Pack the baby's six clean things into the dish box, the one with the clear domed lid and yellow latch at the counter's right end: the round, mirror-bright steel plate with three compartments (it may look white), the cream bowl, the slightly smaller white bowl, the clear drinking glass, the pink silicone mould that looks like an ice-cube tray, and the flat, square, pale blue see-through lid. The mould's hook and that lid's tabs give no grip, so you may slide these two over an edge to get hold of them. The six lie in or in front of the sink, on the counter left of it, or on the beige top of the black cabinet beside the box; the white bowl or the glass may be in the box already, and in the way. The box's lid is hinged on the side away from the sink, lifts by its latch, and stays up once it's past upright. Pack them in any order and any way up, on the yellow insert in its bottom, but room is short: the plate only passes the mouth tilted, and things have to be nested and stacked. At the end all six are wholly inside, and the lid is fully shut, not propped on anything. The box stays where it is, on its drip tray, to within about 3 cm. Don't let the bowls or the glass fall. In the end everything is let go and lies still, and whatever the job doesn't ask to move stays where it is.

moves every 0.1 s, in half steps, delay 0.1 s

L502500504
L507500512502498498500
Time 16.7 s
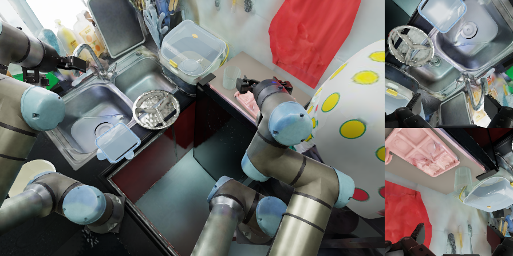C561 R554636366506552585400501506088 L406636372504586551400502504087

L517500527504496494500
L526500541506494490500
L535504556505494488500
L541504566505492484500
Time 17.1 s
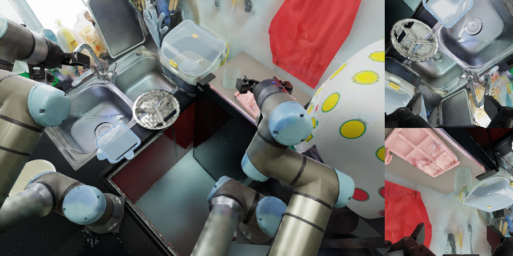C561 R554636366506552585400501506088 L409636378506584553400506501087

L550508580507492482500
L556508587509490478500
L563510595511490475500
L567514599511488473500
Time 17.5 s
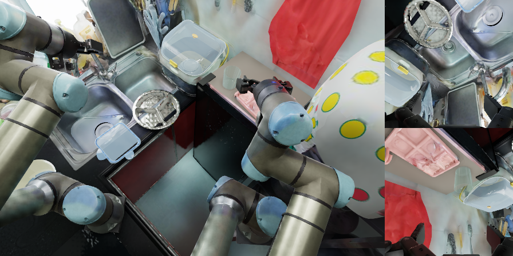C561 R554636366506552585400501506088 L418637392513580558402518496087

L571520603511488471500
L573524605511488469500
L577530604508490466500
L577532602508490466500
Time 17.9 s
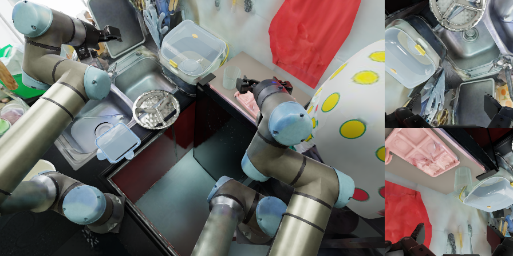C561 R554636366506552585400501506088 L431640411523573565407537491087

L579538598508490464500
L577542594510490463500
L576548588508492462500
L574552580508494462500
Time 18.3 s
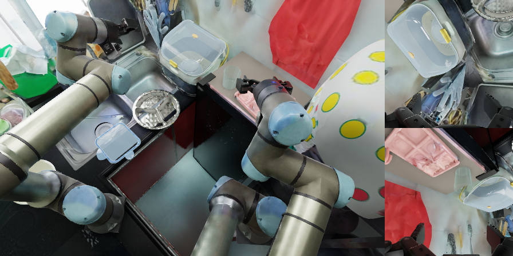C561 R554636366506552585400501506088 L446647430536560571421560489087

L572556571506494460500
L567560561506496460500
L565562551506498460500
L560564541504500462500
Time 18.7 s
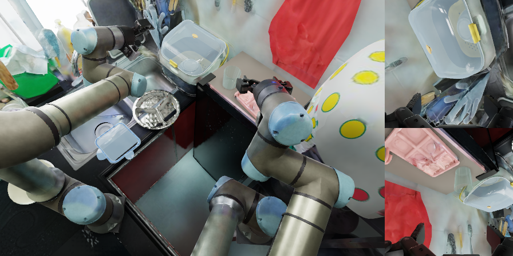C561 R554636366506552585400501506088 L459657442547547575439578490087

L554566529504500464500
L549566522502500464500
L545566510502502466500
L540564502502504466500
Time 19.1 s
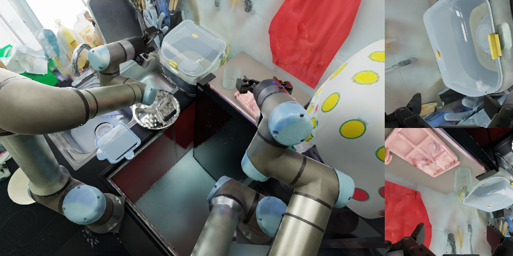C561 R554636366506552585400501506088 L468668447557533576459591492087

L536564494502506468500
L529562489501506470500
L525560483499506474500
L521556477499506476500
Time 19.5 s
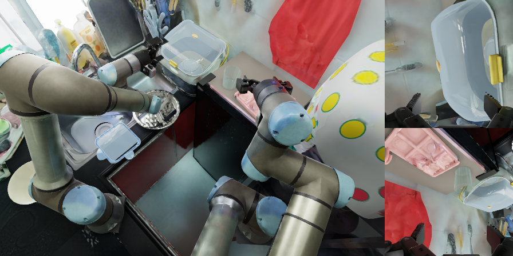C561 R554636366506552585400501506088 L473678445564521574475597494087

L519550475501506478500
L515544475501506480500
L511540475499504482500
L507534478499504486500
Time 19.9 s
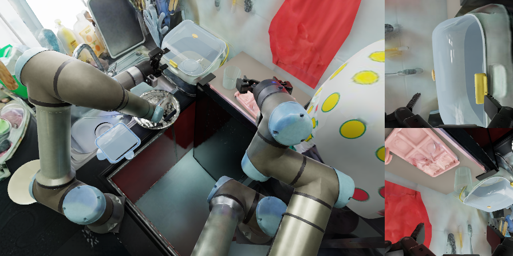C561 R554636366506552585400501506088 L476687441569511572489599495087

L507528480499504488500
L505520486500504492500
L502514492
L502506496
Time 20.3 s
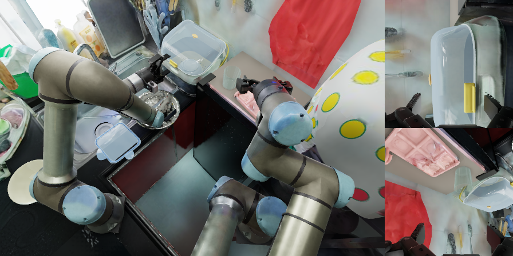C561 R554636366506552585400501506088 L477690438571507570495600495087

L500504498
hold
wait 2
L505502512502500498500
L511500521
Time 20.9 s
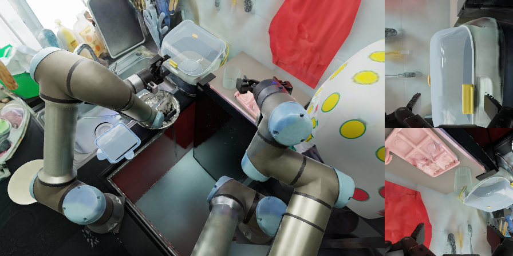C561 R554636366506552585400501506088 L477691438571507570495600495087

L513498529504500496500
L513500525
L511500517504500498500
L511498513
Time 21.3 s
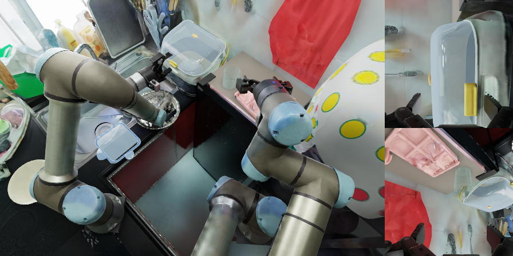C561 R554636366506552585400501506088 L480691442571504570497600497087

L513498513
L515498515
L511500511
L504500506
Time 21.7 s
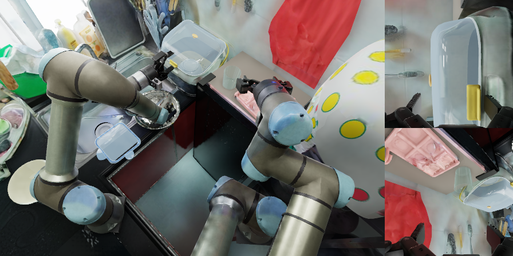C561 R554636366506552585400501506088 L482691444571504570497600498087

hold
L502492502
L502482504
L504472504
L504468504
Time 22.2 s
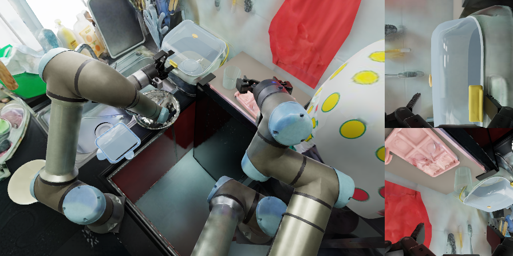C561 R554636366506552585400501506088 L482690445571504570497600497087

L504468502
L502468502
L502478502
L500488502
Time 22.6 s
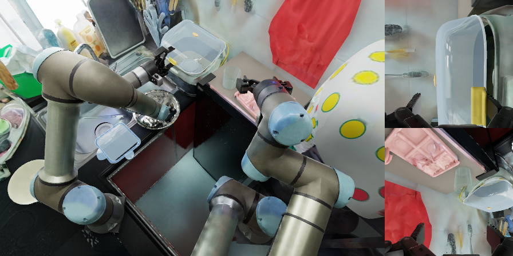C561 R554636366506552585400501506088 L482685445571504570497600497087

L500496500
hold
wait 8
L504488504498500502500
L506478508494500504500
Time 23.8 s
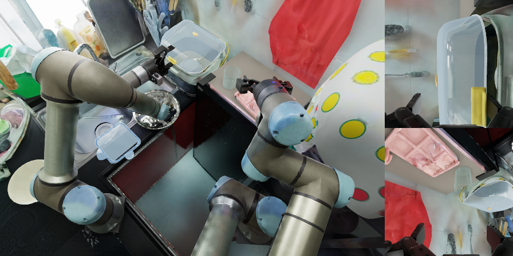C561 R554636366506552585400501506088 L482684445571504570497600498087

L508470510492500506500
L508470508494500504500
L508470506496500504500
L506468506
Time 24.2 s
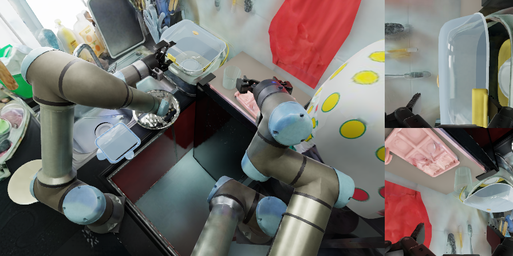C561 R554636366506552585400501506088 L484679446571509570494600494087

L504468506
L504466506498500502500
L504468504
L506466504496500504500
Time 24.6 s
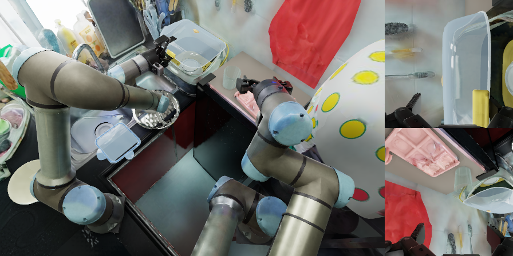C561 R554636366506552585400501506088 L484673447571511570493599493087

L506468504
L504468506
L504470506498500502500
L506470506
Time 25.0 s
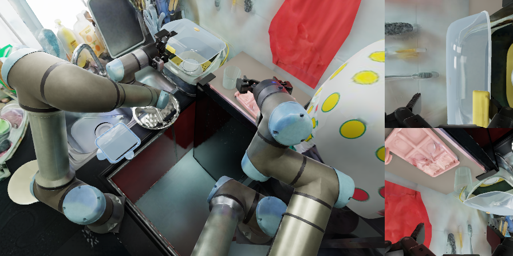C561 R554636366506552585400501506088 L485668448571513570491599491087

L506468506
L508468508498500502500
L508468508
L508470508
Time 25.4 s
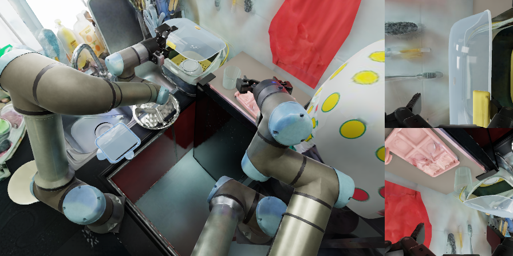C561 R554636366506552585400501506088 L486661449570515570489599490087

L508472508498500502493
L508470510496500502493
L508468510496500502493
L508468510
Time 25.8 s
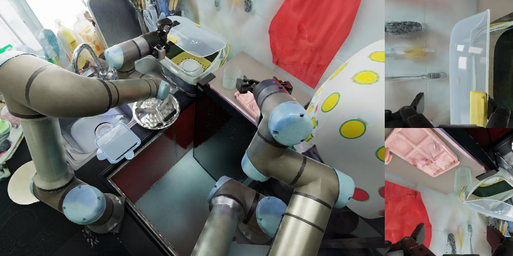C561 R554636366506552585400501506088 L487657450570517569488599488080

L510470509
L510472509498500502500
L510472509498500502487
L513472511498500504487
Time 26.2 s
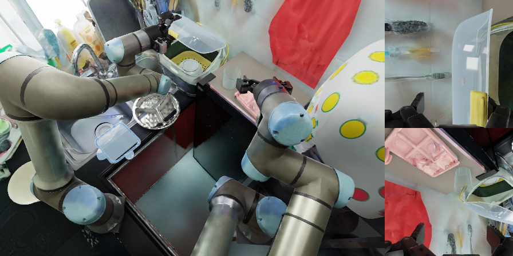C561 R554636366506552585400501506088 L489652452570518569487598487080

L513470513498500502488
L515472513
L513472513496500502500
L513474513
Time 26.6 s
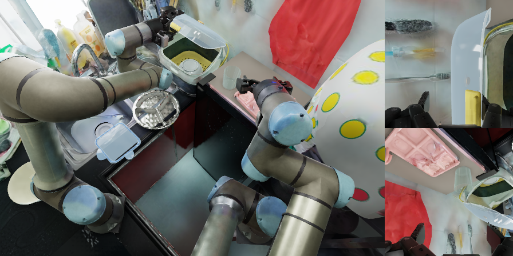C561 R554636366506552585400501506088 L492646454570520569486598486067

L515474513498500502484
L517476515500500500484
L519476517500500500485
L517478517
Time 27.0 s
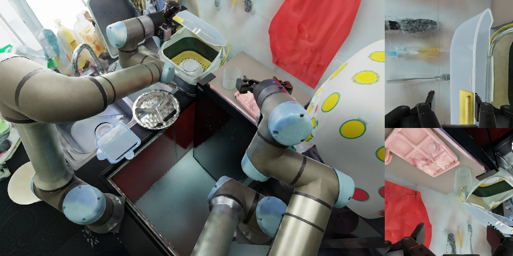C561 R554636366506552585400501506088 L494642456570521569485598485052

L517482517
L517484517
L517484519500500498478
L519484519504500496478
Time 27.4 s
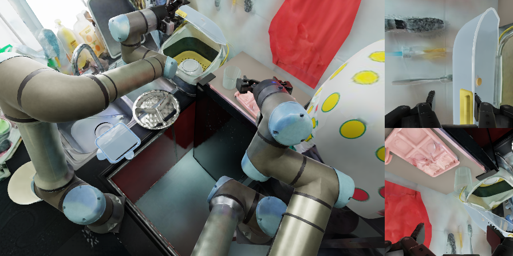C561 R554636366506552585400501506088 L497637459570521569485598486051

L519484521506500494479
L521482519508500494494
L521482521506500494500
L521482519506500494500
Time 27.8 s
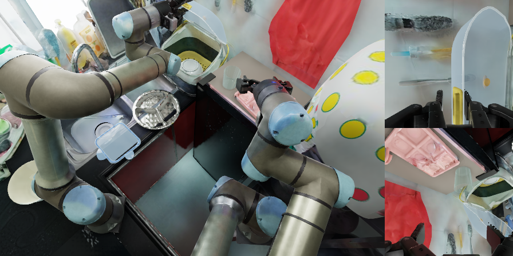C561 R554636366506552585400501506088 L500634462570516569489599489030

L519482521506500494500
L517484517506500494500
L519484519508500492494
L519484519509500490494
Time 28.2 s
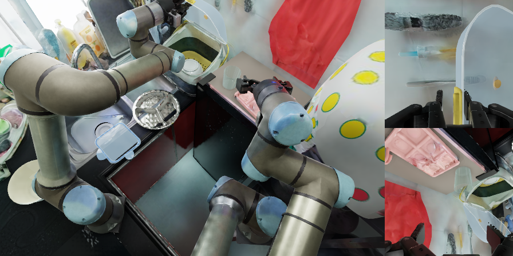C561 R554636366506552585400501506088 L503630466571510570493599493029

L513490513508500492470
L506496506504500496476
L500502502500500500477
L502502502500500500478
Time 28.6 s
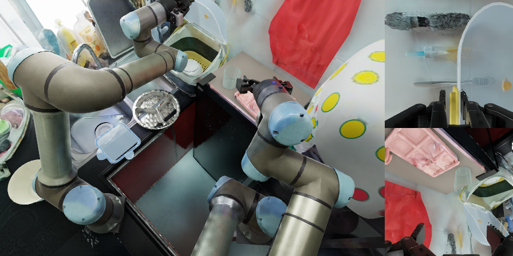C561 R554636366506552585400501506088 L505628467571504570497600497022

L500504502500500500478
L500502502500500500478
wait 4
L508500510494500504490
L517496517490500508490
L523494523489500513490
L523492521489500513490
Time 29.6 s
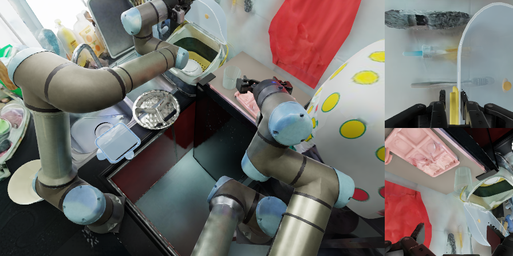C561 R554636366506552585400501506088 L507628469571509570494600494022

L523492521489500511490
L519494517490500508490
L519496517490500508490
L521496519491500510490
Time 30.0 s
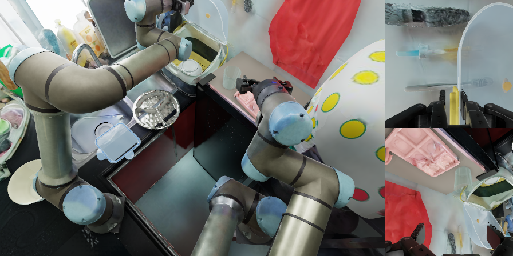C561 R554636366506552585400501506088 L510626473570518569488598487022

L525496523489500513490
L525496523489500513490
L523498523489500511490
L519498519490498508490
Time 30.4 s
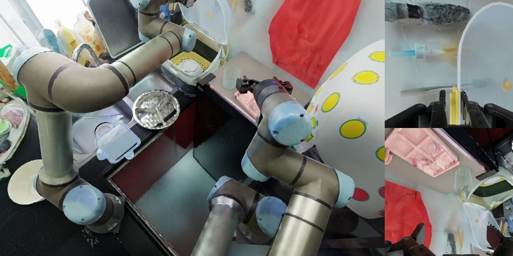C561 R554636366506552585400501506088 L515625477568529567480596480022

L521500519490498508490
L521500519491500510490
L525500523489502513490
L525502523489500513490
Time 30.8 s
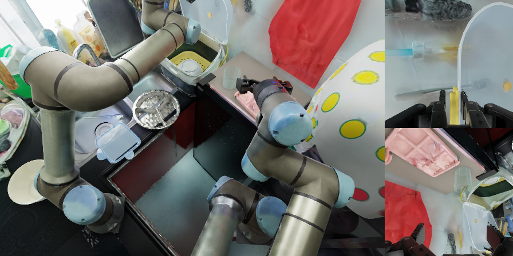C561 R554636366506552585400501506088 L518625481566536566475593475022

L525502523489500511490
L521502519492500508490
L521502519490500508490
L523502519491500510490
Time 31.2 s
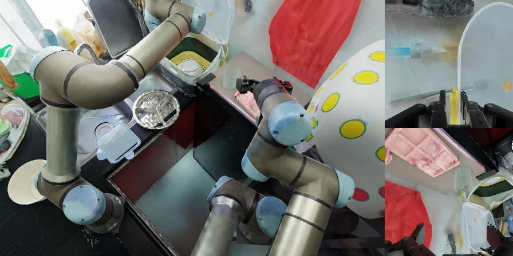C561 R554636366506552585400501506088 L521625484564544563469590469022

L525504521489500511490
L523504519491500510490
L515502511494500506490
L506500504
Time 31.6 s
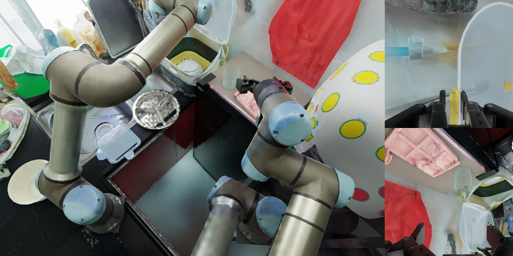C561 R554636366506552585400501506088 L525625488561552560464585463022

L502500500500500500522
L502500500500500500522
L500500500500500500522
L500502500500500500515
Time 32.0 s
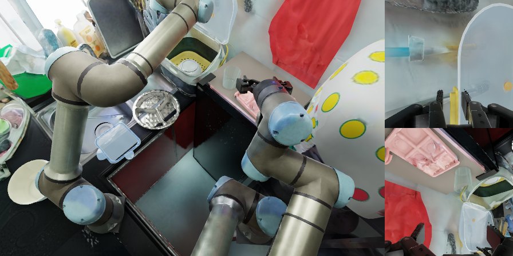C561 R554636366506552585400501506088 L526625488560552560463585463040

hold
hold
hold
hold
hold
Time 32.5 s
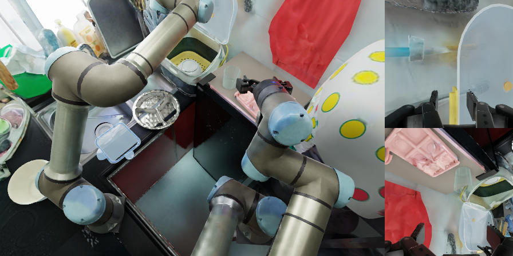C561 R554636366506552585400501506088 L526625488560552560463585463044

hold
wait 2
L494494492500500500540
L487488485500500500540
L479480479500500500540
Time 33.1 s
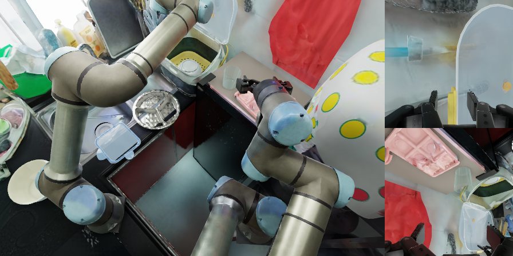C561 R554636366506552585400501506088 L525625488560553560463585463051

L479476479500500500530
L479478479500500500518
L479480479500500500506
L477480479
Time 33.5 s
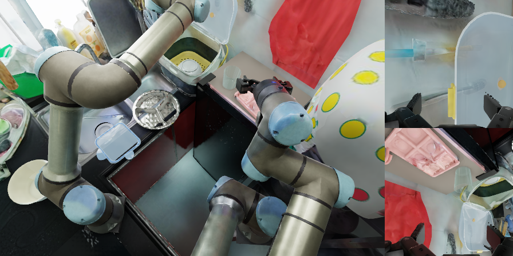C561 R554636366506552585400501506088 L522622484560553560463585463087

L483482485
L492490492
L498496498
hold
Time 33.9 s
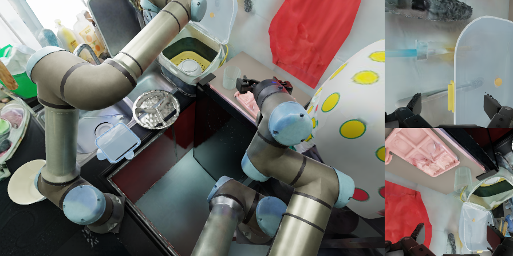C561 R554636366506552585400501506088 L519620482560553560463585463087

hold
L498496500
L498496500
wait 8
L500504498500502502500
L498516496502506510500
L494536492503510520500
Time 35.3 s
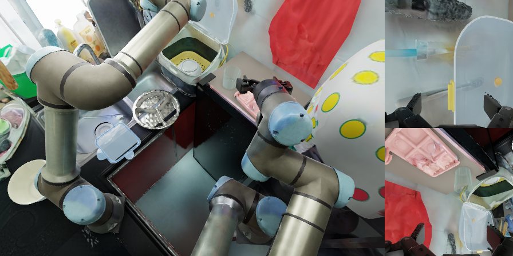C561 R554636366506552585400501506088 L519620481560553559461585464087

L489556487503516530500
L487572481504522538500
L485582477504528544500
L481590471502532548500
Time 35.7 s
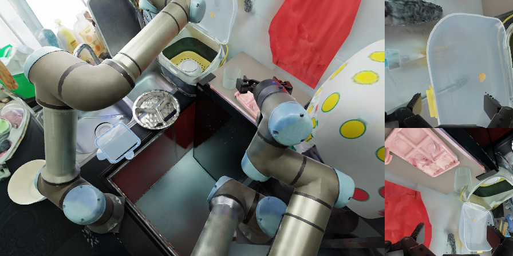C561 R554636366506552585400501506088 L517631479555564554440575472087

L476592465500536548500
L474590461500538546500
L472586459500540544500
L472580459500540542500
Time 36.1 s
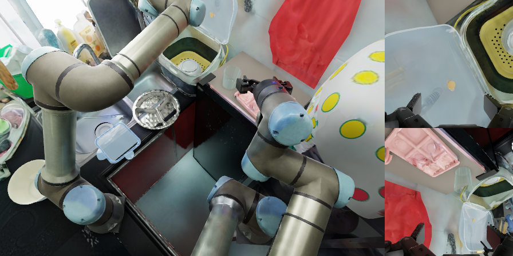C561 R554636366506552585400501506088 L512647472545579542416553490087

L474570459498538536500
L478558465497532530500
L483544471497524522500
L489528483499516514500
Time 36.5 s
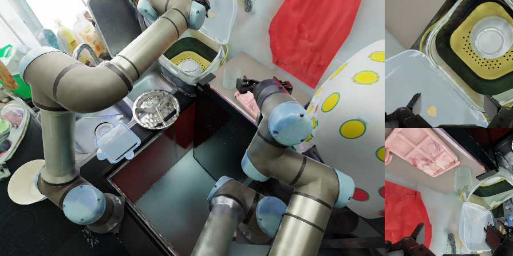C561 R554636366506552585400501506088 L508657466537587534407537506087

L494516490498508506500
L500506496
L500504498
L500504500
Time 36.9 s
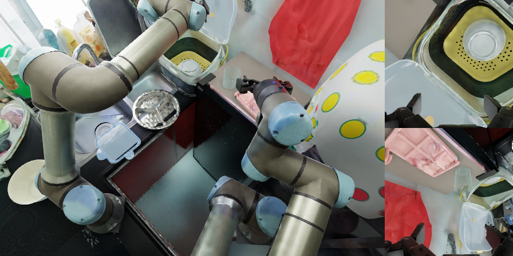C561 R554636366506552585400501506088 L507659465535588531406533511087

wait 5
L500514500498502504500
L500546498497514512500
L500588496495530526500
L500626490492546536500
